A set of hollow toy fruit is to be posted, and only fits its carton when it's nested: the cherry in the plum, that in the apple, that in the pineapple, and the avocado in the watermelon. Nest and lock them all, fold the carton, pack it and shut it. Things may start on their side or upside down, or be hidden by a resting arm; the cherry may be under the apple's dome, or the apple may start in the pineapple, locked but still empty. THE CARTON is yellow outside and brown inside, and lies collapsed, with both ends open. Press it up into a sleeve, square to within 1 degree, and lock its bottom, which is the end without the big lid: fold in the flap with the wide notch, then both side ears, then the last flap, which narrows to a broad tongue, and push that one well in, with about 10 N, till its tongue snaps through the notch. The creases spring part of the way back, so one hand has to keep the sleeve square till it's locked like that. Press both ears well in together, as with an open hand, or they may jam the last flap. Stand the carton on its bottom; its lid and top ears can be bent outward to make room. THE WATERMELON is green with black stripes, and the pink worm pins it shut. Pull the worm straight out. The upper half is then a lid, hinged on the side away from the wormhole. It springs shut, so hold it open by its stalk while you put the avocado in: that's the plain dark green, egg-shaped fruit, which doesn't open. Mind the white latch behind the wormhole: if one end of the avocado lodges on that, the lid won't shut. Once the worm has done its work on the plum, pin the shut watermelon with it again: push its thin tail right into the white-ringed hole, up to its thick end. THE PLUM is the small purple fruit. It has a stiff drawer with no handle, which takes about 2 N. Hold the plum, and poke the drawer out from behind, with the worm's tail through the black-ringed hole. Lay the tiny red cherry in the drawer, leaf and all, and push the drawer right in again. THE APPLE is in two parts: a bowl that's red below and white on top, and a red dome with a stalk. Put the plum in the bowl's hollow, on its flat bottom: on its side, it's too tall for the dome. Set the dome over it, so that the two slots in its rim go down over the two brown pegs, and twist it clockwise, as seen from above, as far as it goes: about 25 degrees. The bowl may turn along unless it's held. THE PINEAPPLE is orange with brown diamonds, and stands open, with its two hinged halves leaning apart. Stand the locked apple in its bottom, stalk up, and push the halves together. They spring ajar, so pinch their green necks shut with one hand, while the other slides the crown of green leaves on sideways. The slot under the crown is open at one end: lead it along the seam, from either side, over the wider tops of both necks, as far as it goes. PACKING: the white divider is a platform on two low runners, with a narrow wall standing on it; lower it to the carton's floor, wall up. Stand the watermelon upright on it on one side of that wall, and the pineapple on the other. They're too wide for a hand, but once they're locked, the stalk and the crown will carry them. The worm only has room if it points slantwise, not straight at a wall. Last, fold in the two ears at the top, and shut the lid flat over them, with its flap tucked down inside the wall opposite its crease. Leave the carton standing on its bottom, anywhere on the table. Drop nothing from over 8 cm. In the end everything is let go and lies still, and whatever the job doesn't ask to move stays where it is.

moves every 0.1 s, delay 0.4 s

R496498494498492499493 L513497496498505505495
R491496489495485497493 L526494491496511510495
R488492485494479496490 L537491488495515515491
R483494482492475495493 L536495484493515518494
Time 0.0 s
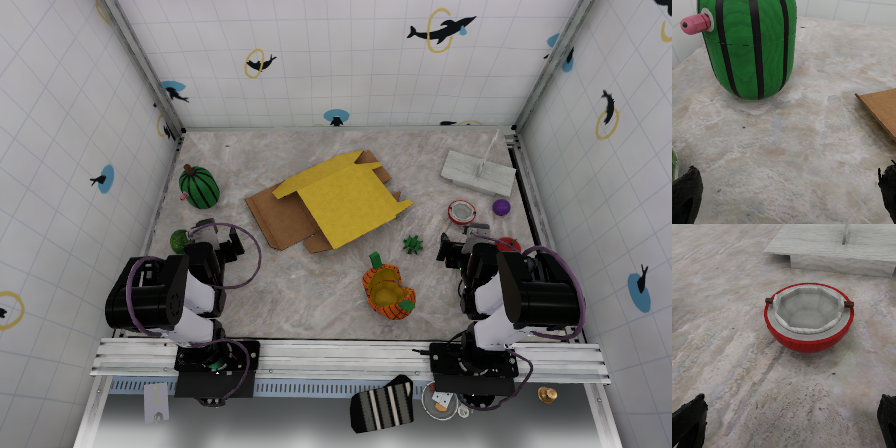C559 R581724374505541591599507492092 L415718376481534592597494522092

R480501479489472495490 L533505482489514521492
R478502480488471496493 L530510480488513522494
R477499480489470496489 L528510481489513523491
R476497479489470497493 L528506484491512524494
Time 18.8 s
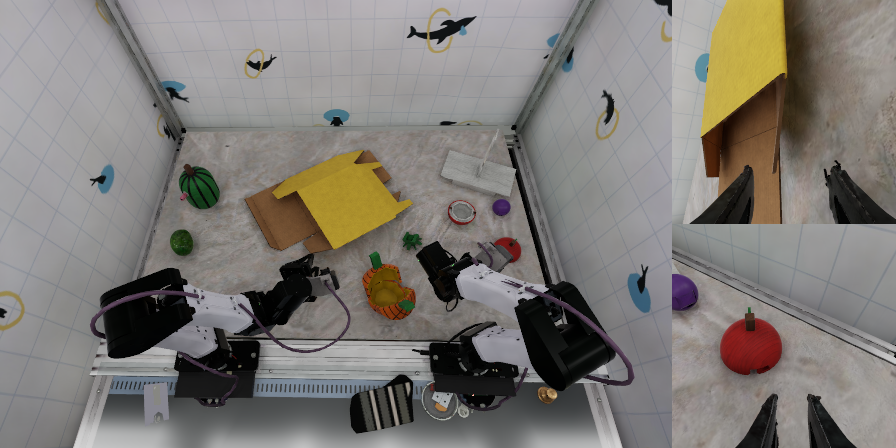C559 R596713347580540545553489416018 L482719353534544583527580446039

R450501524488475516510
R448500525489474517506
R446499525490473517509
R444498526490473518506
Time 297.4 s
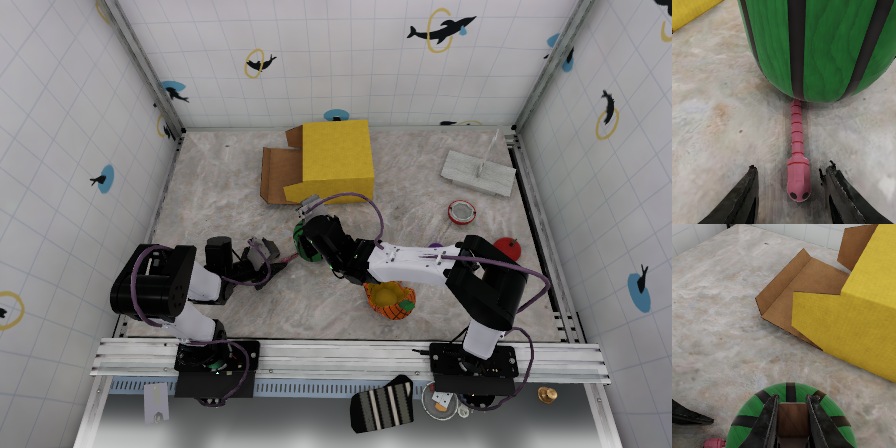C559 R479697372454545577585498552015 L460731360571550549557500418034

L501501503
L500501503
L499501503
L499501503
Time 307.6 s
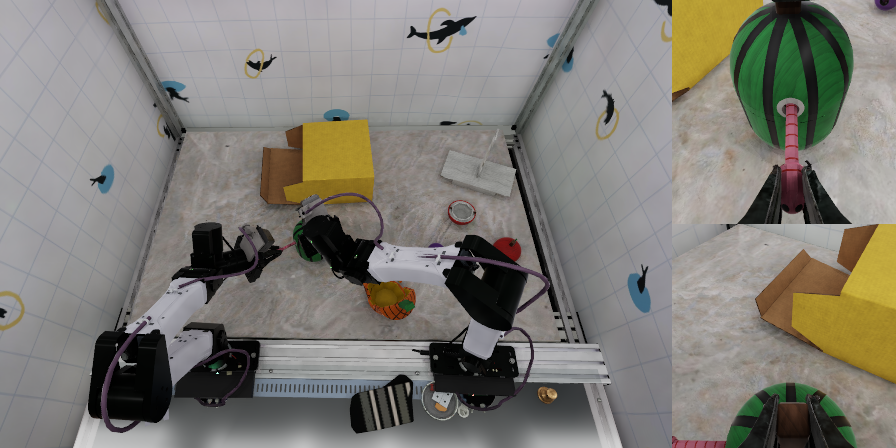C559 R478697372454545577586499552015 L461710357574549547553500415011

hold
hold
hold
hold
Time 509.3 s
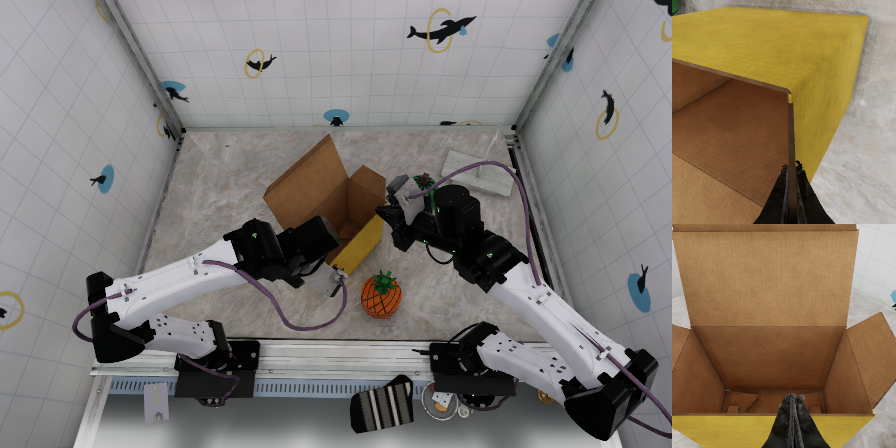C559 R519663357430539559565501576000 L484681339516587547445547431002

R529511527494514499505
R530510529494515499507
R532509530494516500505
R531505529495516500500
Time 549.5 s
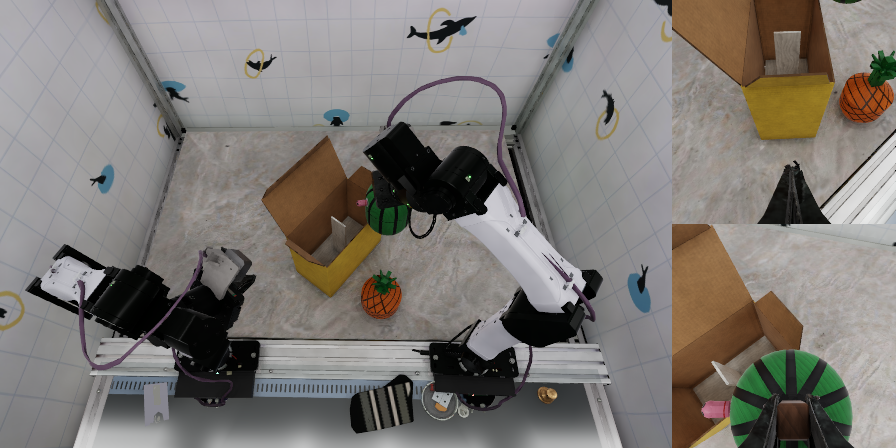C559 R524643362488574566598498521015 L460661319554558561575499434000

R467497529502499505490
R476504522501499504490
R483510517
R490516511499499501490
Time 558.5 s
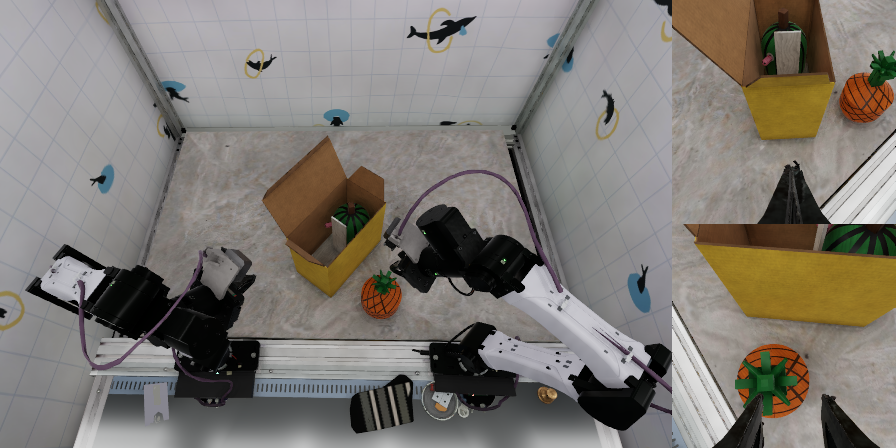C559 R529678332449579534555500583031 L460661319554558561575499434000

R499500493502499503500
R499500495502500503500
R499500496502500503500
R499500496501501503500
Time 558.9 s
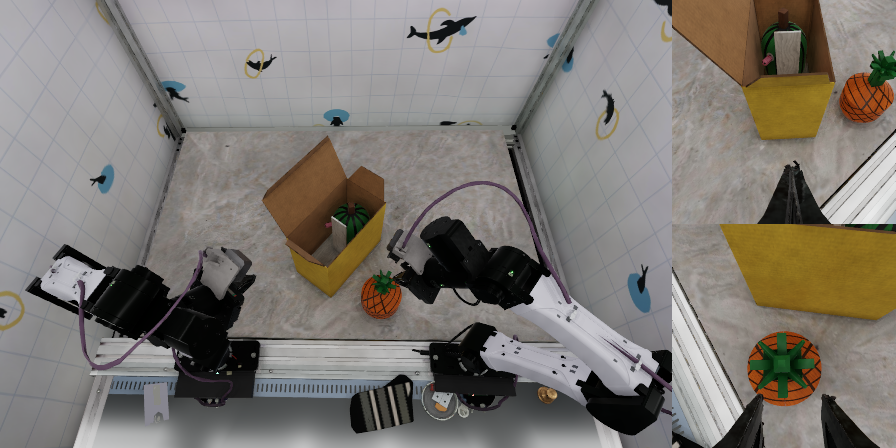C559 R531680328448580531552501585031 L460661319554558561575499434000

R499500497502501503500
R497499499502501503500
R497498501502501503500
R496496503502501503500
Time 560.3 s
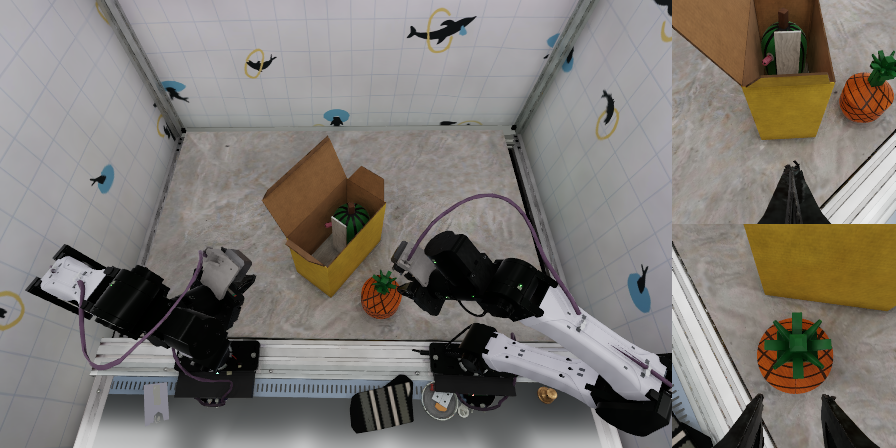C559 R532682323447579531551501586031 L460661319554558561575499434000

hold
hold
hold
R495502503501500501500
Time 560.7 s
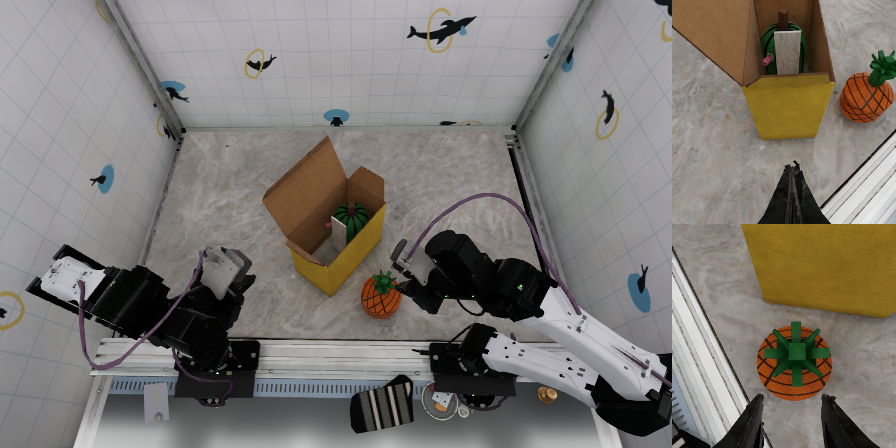C559 R531681324446578532551500586031 L460661319554558561575499434000

R490505507502500502500
R487509509
R487511509
R487511510
R488513510
R488513510
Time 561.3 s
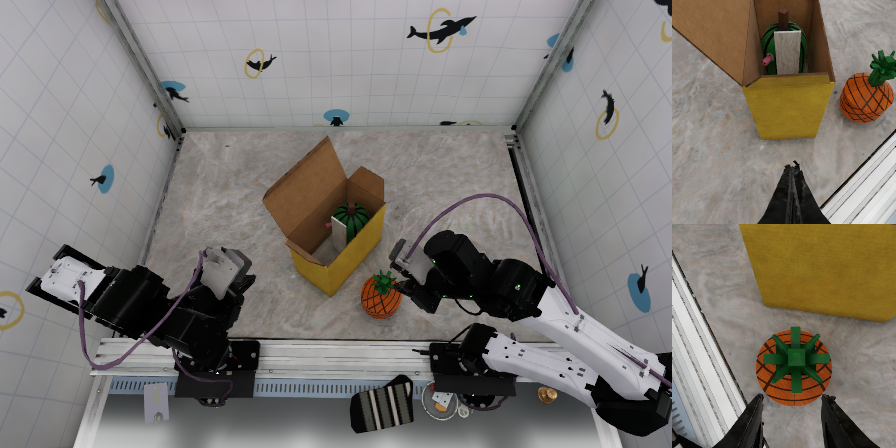C559 R530682325445577533551500586031 L460661319554558561575499434000

R488513510
R488512510
R489511510
R491508508
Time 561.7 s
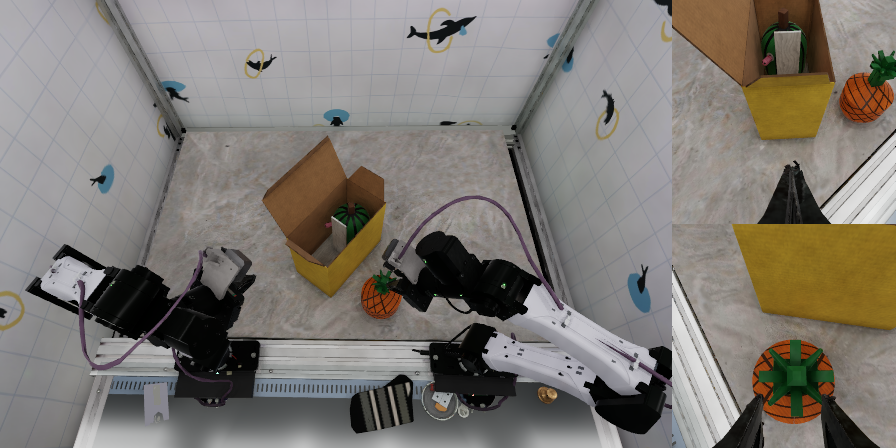C559 R527686327444576533551500586031 L460661319554558561575499434000

R494507506
R496508504500500500500
R497509504499500499500
R498510503
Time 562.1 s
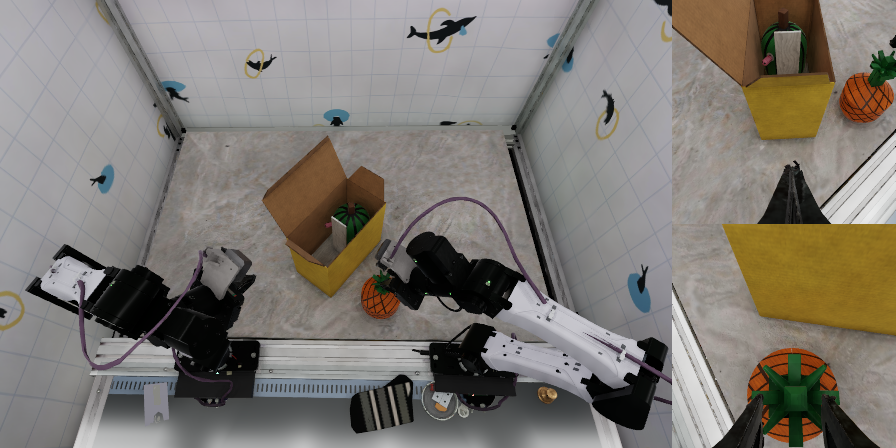C559 R524691329444576533551500586031 L460661319554558561575499434000

R498510502498500498500
R499508501
R499504501
R499503501
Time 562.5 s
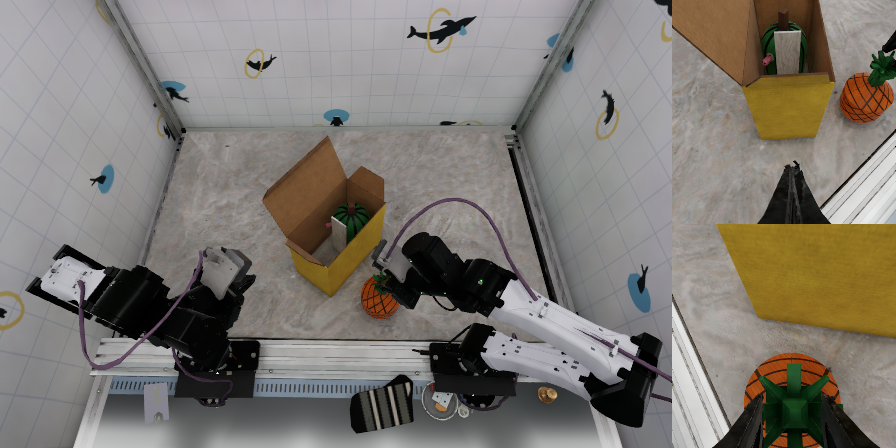C559 R523693330444576533551500586031 L460661319554558561575499434000

R499503500
R500503501
R500503500
R500503500
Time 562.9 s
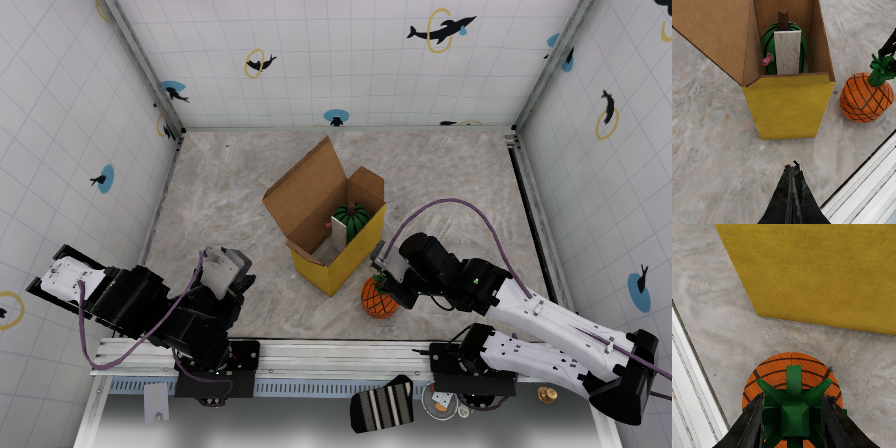C559 R522695331445577532551500586031 L460661319554558561575499434000

hold
hold
hold
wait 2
R500501500500500500485
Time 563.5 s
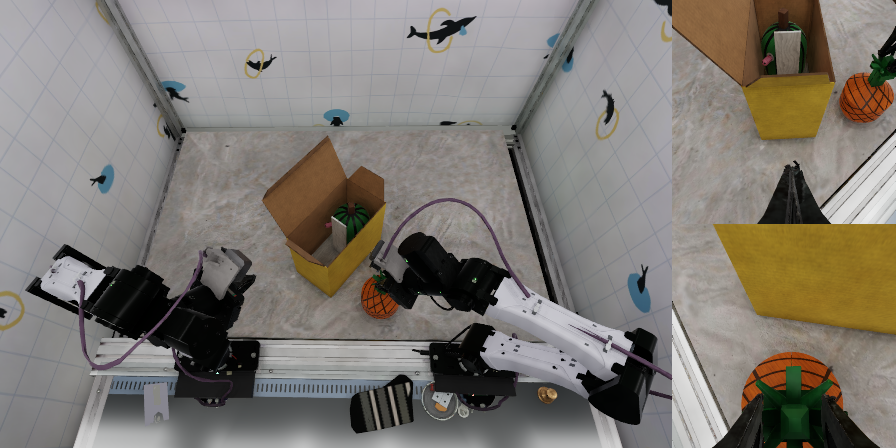C559 R522695331446578532551500586031 L460661319554558561575499434000

R500501500500500500485
R500500500500500500492
hold
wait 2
R502501499499500499483
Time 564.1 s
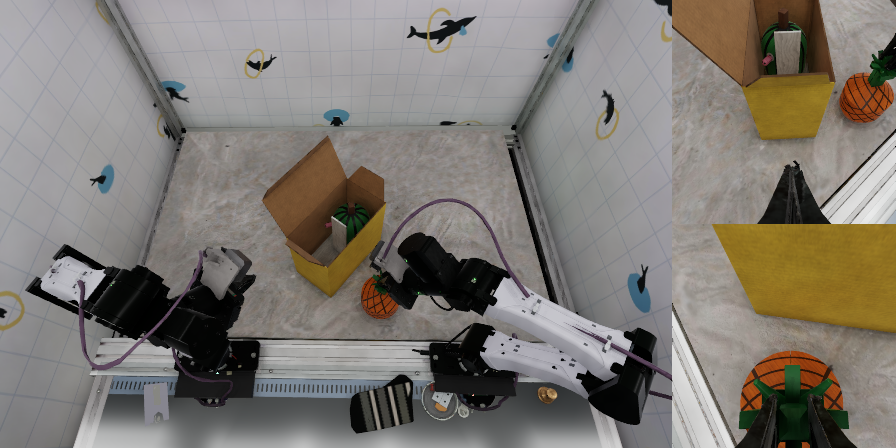C559 R523696331446578532551500586017 L460661319554558561575499434000

R504503497498500497483
R504496497498500497487
R504488497498500497488
R501478499499500499488
R499470500501499501490
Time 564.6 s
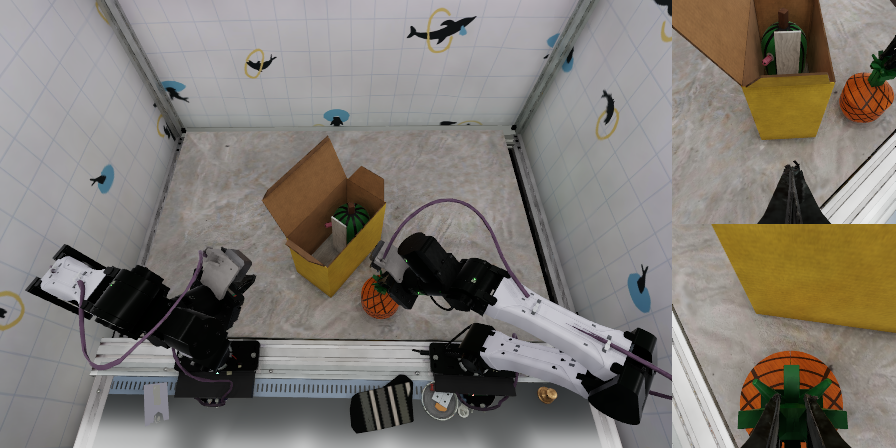C559 R523696331446578532551501586013 L460661319554558561575499434000

R497470502503499503490
R495471504504499505490
R493474504505499506490
R492474505505499507490
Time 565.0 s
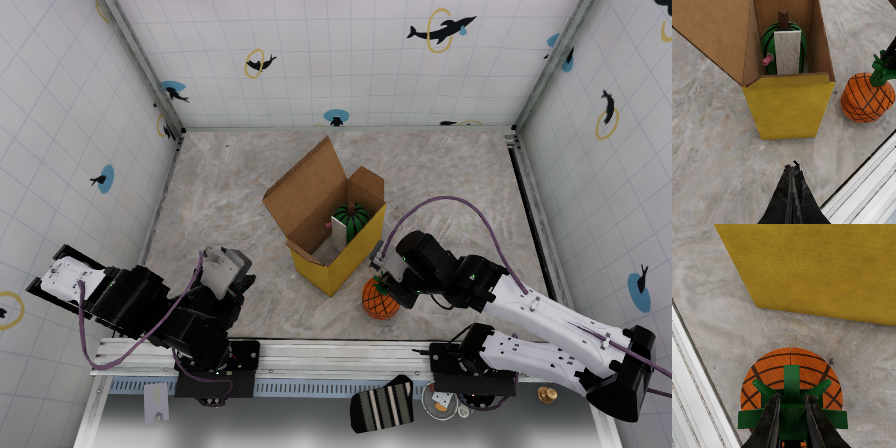C559 R523696330449581529551501586013 L460661319554558561575499434000

R491474505506499507490
R491473505506499507490
R491476505505499507490
R493482504504499505490
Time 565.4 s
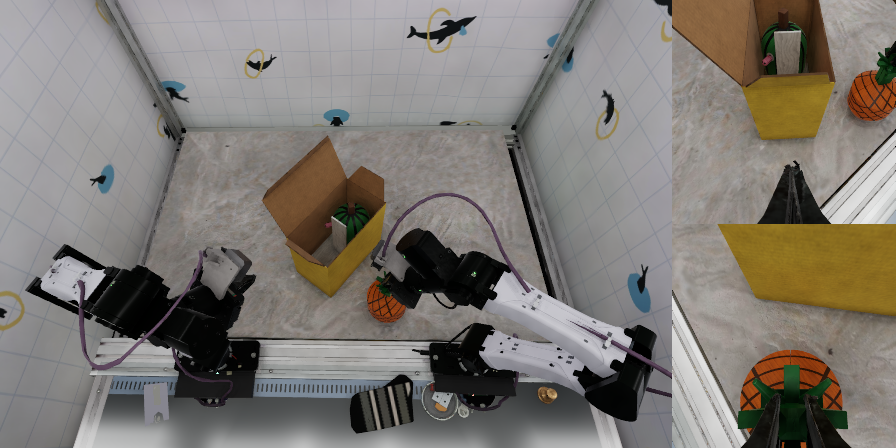C559 R525695329452583528552501585013 L460661319554558561575499434000

R496490502503499503490
R497495501502499503490
R498496501
R498496501
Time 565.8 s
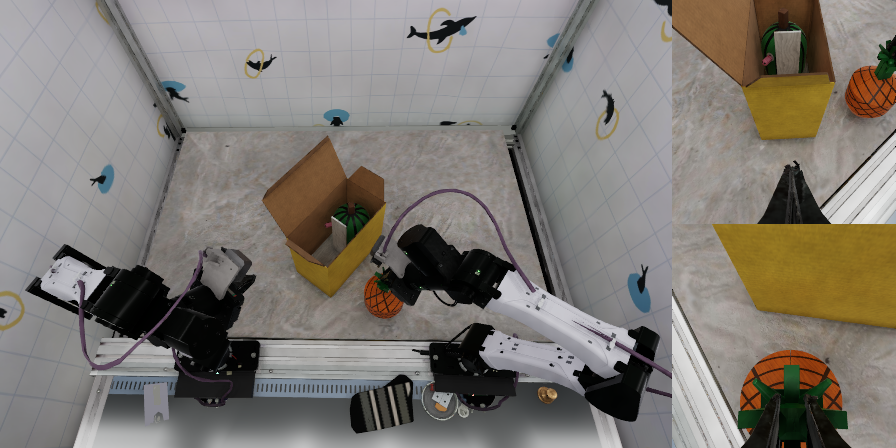C559 R523690331449580530552501586013 L460661319554558561575499434000

R497497501
R497499501
R498500501
hold
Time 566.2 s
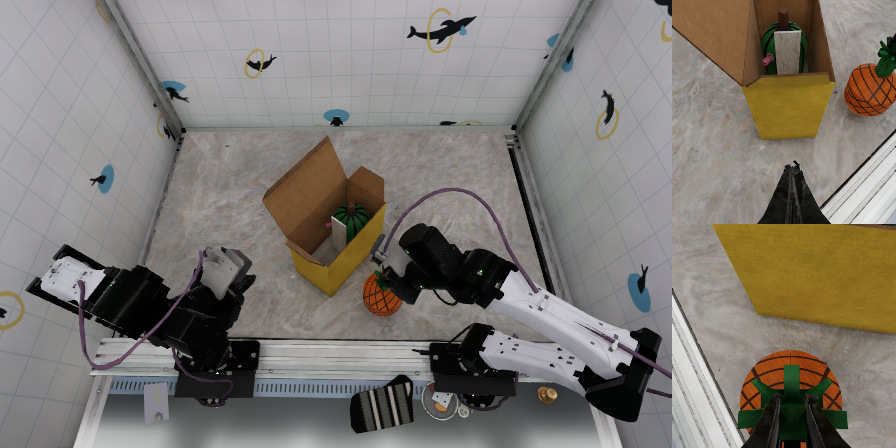C559 R523689331448579531551500586013 L460661319554558561575499434000

hold
hold
R501502500
R501502500
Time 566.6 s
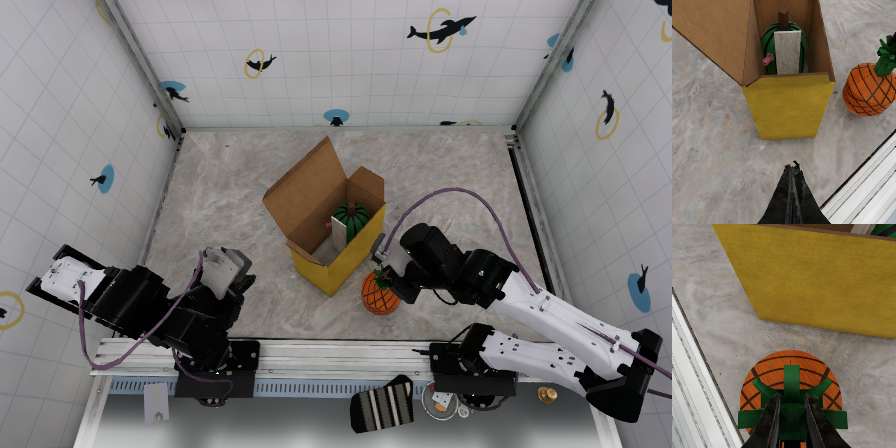C559 R523688331446578532551500586013 L460661319554558561575499434000

R501502500
R501502500
R501502499
R501490495498495498490
R500478491497489497490
R498462493497486498490
R496454495497486499490
R496454495497487500490
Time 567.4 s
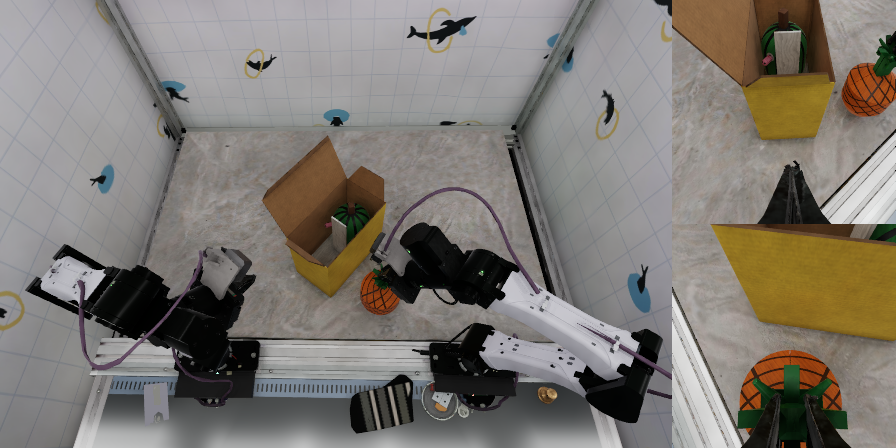C559 R522688331446578531551500586013 L460661319554558561575499434000

R498459493496487499490
R499462491494486498490
R499463490494486497490
R498462490494486498490
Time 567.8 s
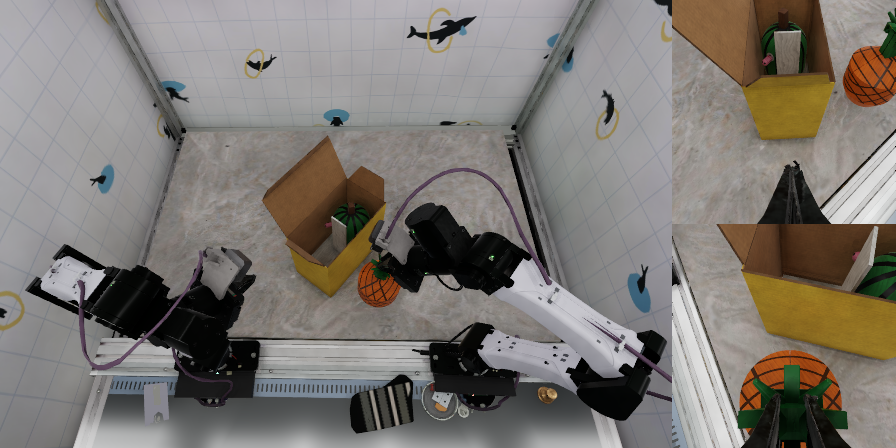C559 R521674332441576528542500591013 L460661319554558561575499434000

R498461489494487498490
R495459496496489500490
R492457502498491502490
R494474500497494501490
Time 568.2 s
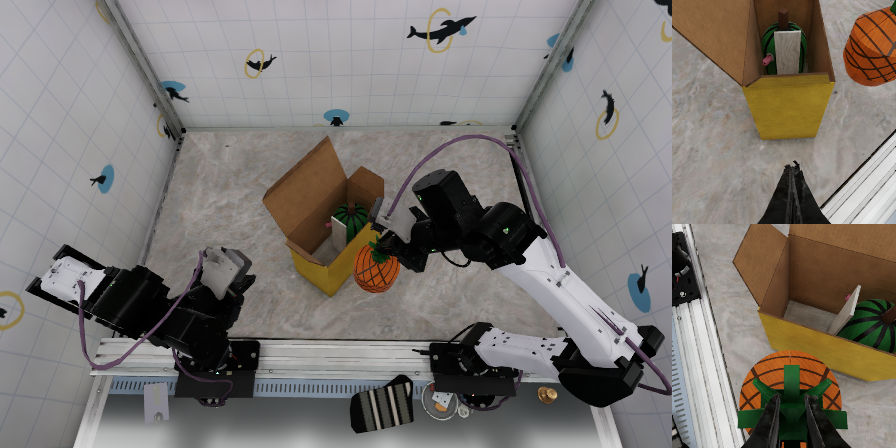C559 R519658334437574523533499594013 L460661319554558561575499434000

R497492494495495499490
R501507489493496497490
R502510488492496497490
R500507491493497498490
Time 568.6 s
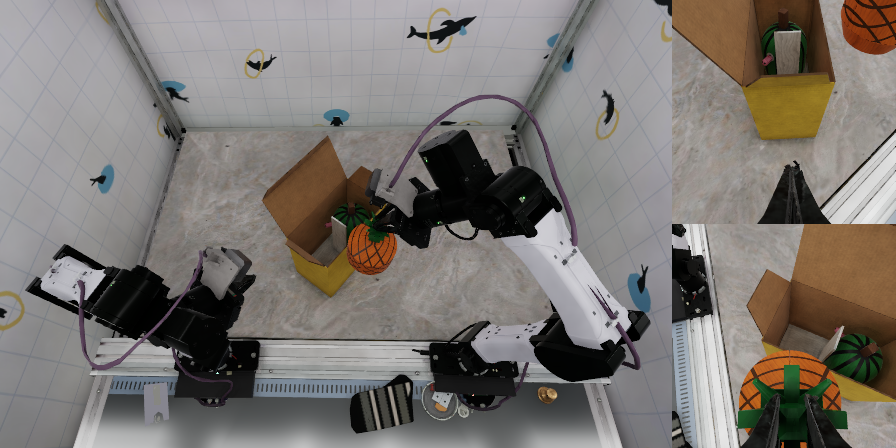C559 R516641338432570521526496596013 L460661319554558561575499434000

R499506492494497498490
R498505494495498499490
R499503496496498499490
R499500497
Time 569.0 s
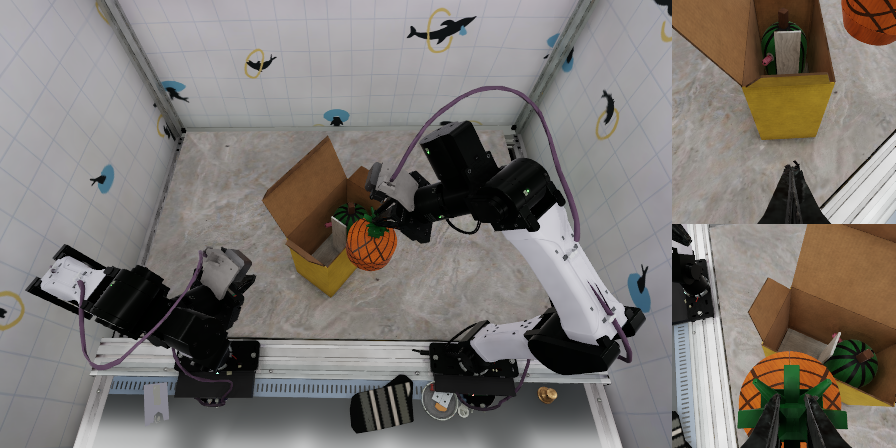C559 R516640337432571520525497597013 L460661319554558561575499434000

R500499498
hold
hold
hold
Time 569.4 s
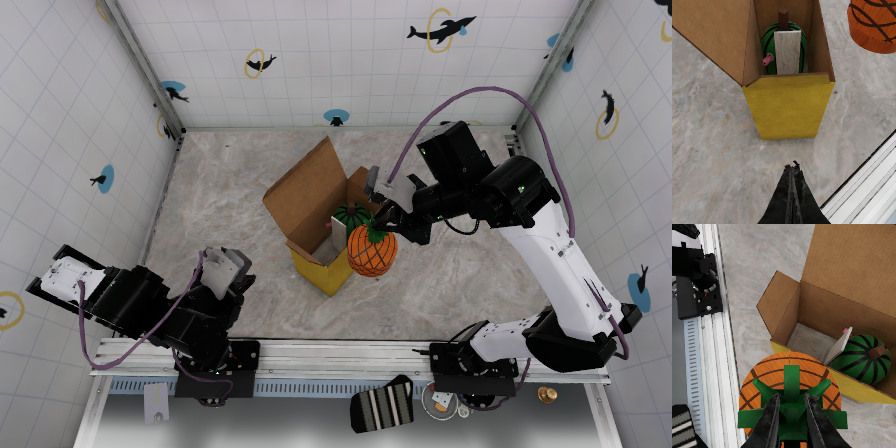C559 R516642336433572516523501597013 L460661319554558561575499434000

hold
hold
R491499509501502500490
R481498517502503499490
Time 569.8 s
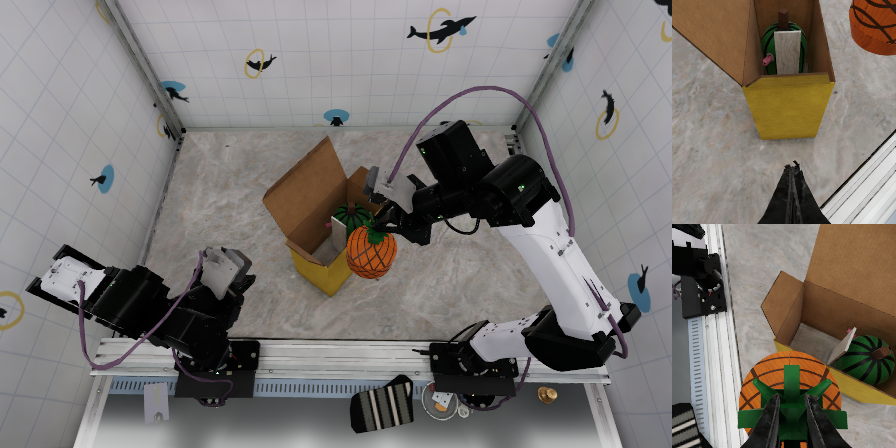C559 R516641336433573514522502598013 L460661319554558561575499434000

R473499522502503499490
R470500524502503498490
R470499525502504499490
R470497525503504499490
R471497525503504499490
R471498524503504498490
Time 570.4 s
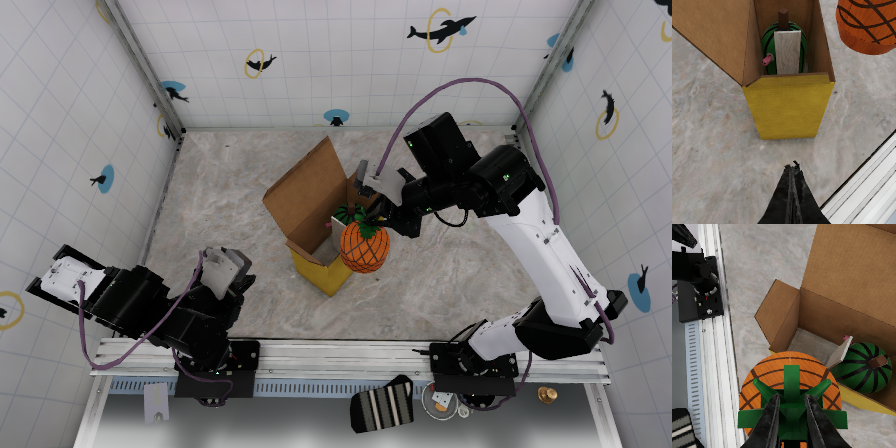C559 R512641339433573513522502598013 L460661319554558561575499434000

R469496525504504500490
R468495525505504500490
R476502520504504499490
R483509515502504498490
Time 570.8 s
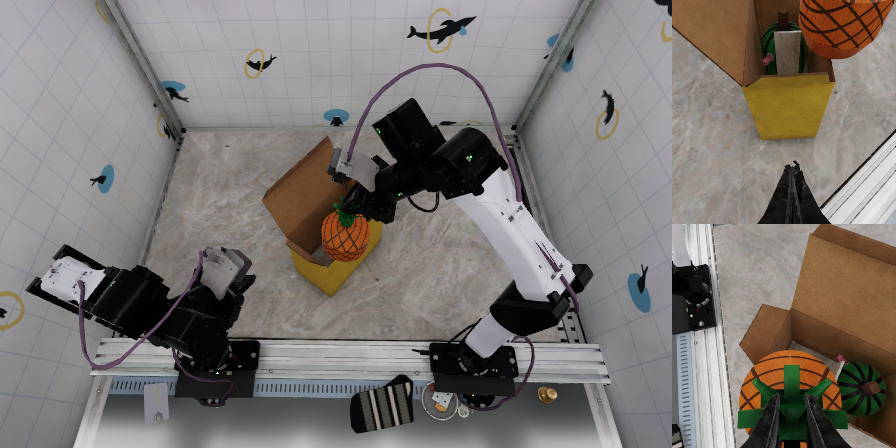C559 R501641346434574513522502598013 L460661319554558561575499434000

R491517510500504497490
R492520509500504497490
R490524510500503497490
R490520510501503498490
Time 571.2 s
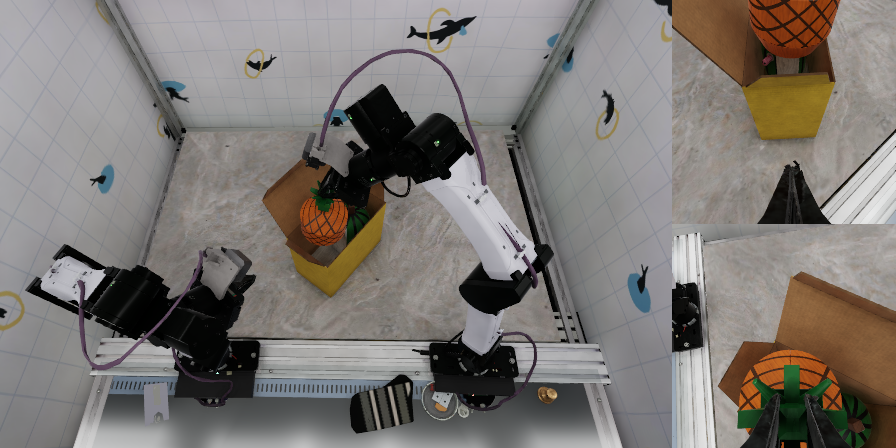C559 R492640353433573515521499598013 L460661319554558561575499434000

R488513512504503501490
R485509514506503503490
R488515511506503502490
R492519507505503502490
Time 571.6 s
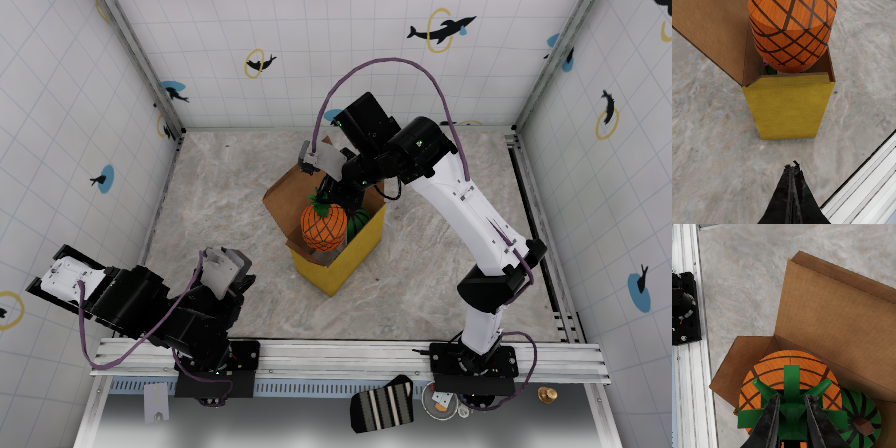C559 R490648354437577512522502598013 L460661319554558561575499434000

R496521504505503502490
R500516502506503503490
R500510502508503505490
R499508502508503506490
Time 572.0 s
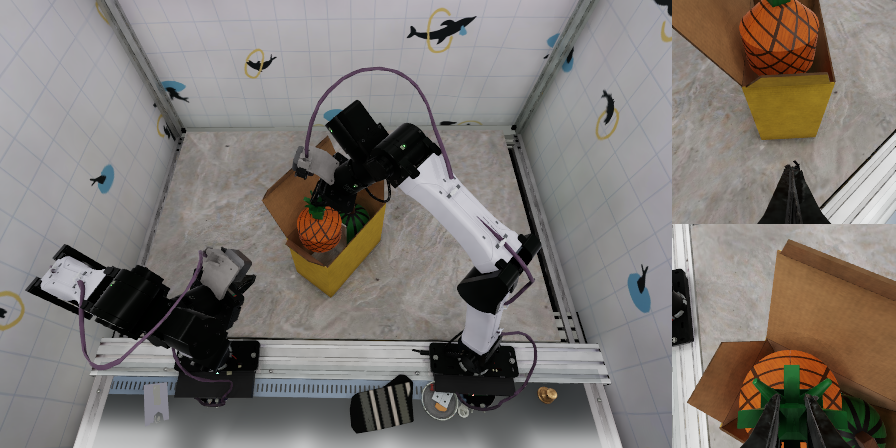C559 R487655357438578511522503598013 L460661319554558561575499434000

R498510503508503505490
R498513503507503505490
R498515503507503504490
R499516502507503504490
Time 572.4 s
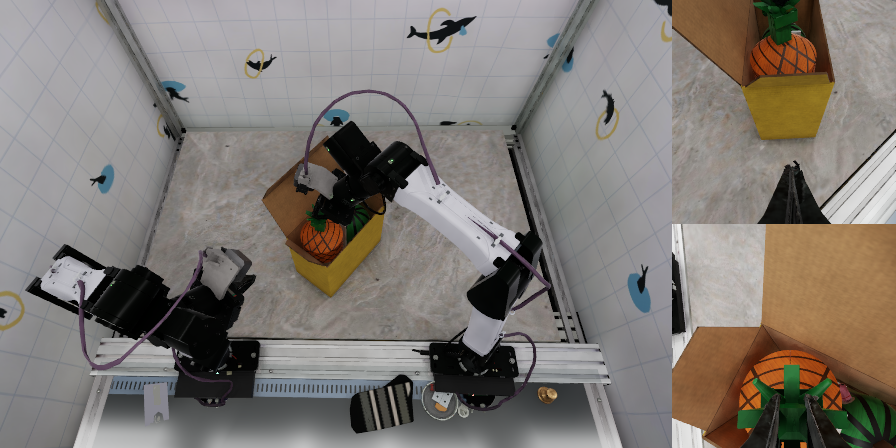C559 R487666357440580509522505597013 L460661319554558561575499434000

R500515501506503503490
R500513500506503503490
R500505500506503503490
R500502501506503503490
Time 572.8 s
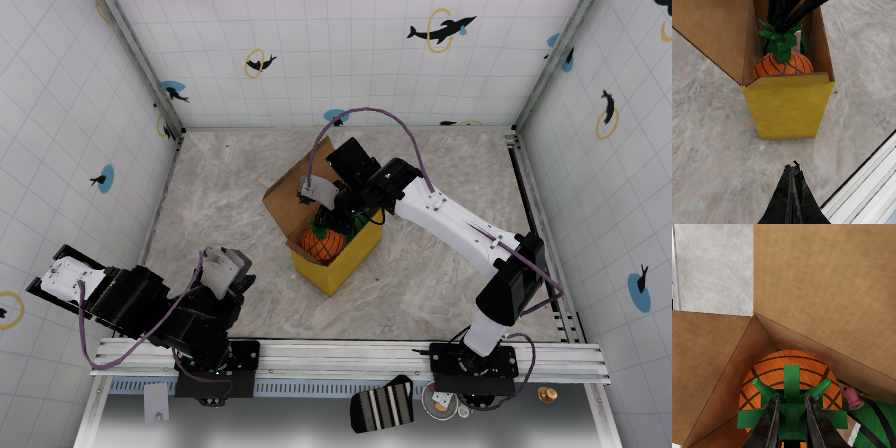C559 R487676357440579510522504598013 L460661319554558561575499434000

R500500501506503503490
R500502501506503503490
R500502500506503503490
R501500500505503503490
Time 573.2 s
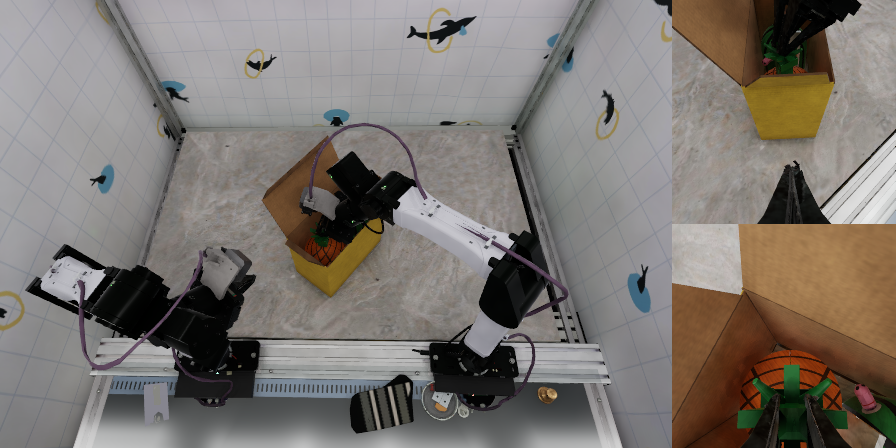C559 R488685356440580509522505598013 L460661319554558561575499434000

R501498500505503502490
R502498499504503502490
R503501498504503501490
R504504498503503500490
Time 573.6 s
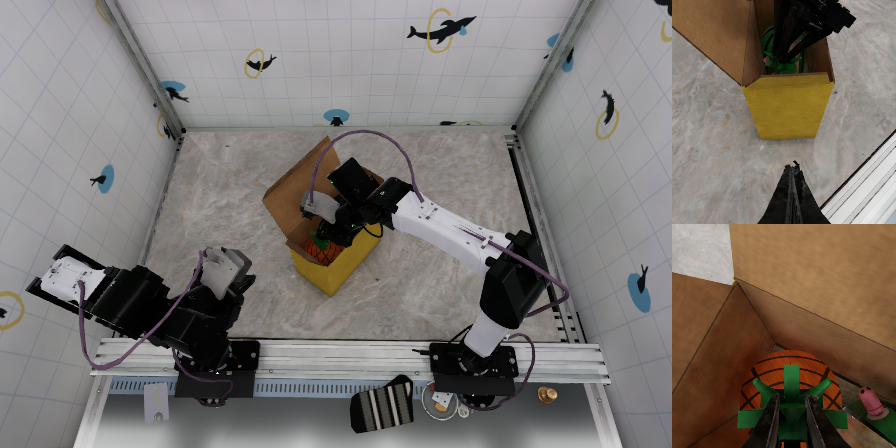C559 R487688357440579510522504598013 L460661319554558561575499434000

R505505497502503499490
R505504498502503499490
R505505497502503499490
R505505497502503498490
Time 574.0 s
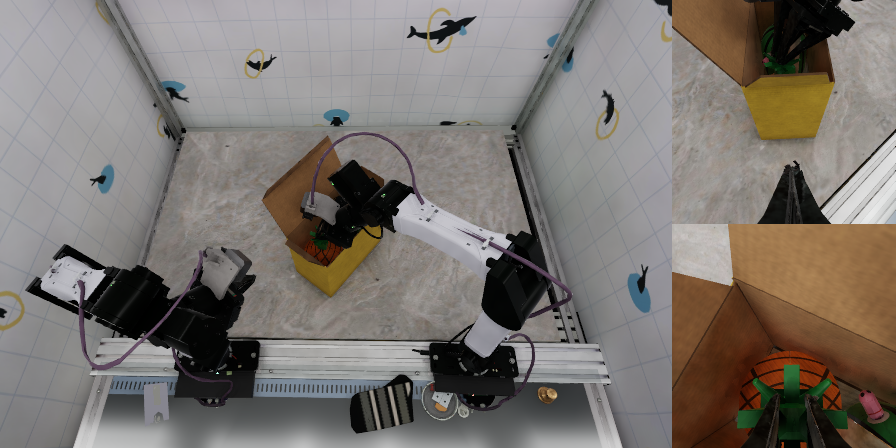C559 R487689357438578511522503598013 L460661319554558561575499434000

R505504497501503498490
R505504498501503498490
R505504498501503498490
R505504498502503498490
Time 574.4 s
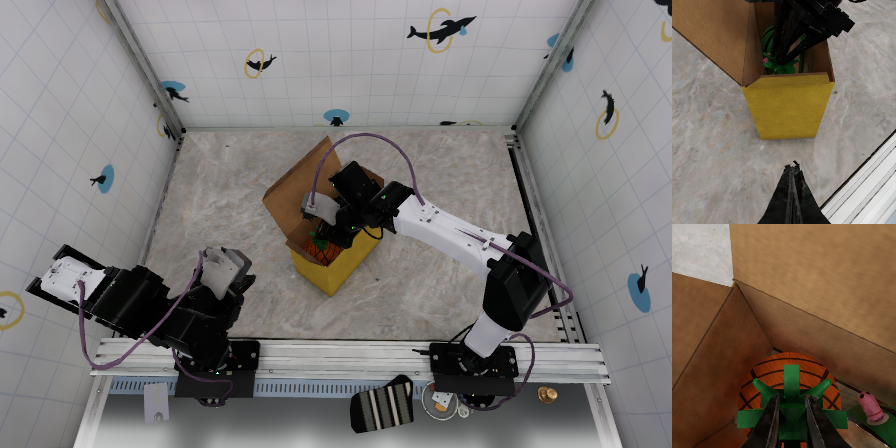C559 R487689357438577512522503598013 L460661319554558561575499434000

R504504500501503498490
R503503501501503498490
R503503502
R503503501
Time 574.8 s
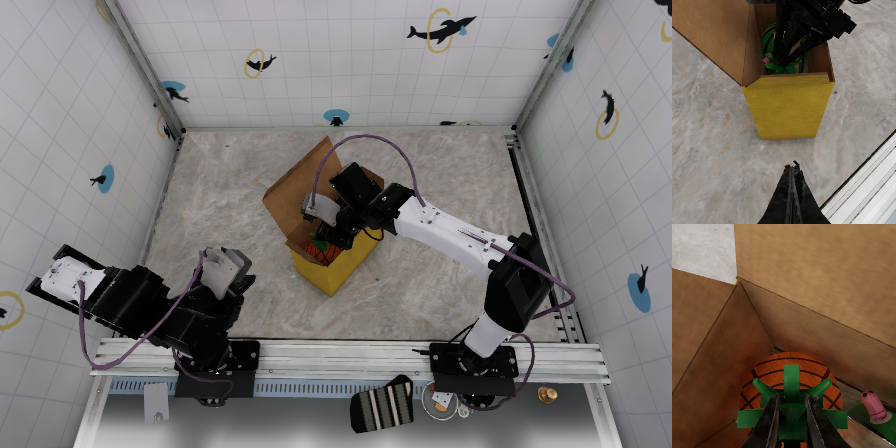C559 R487689356438577512522503598013 L460661319554558561575499434000

R503503501
R503503501
R503503500
R502503500
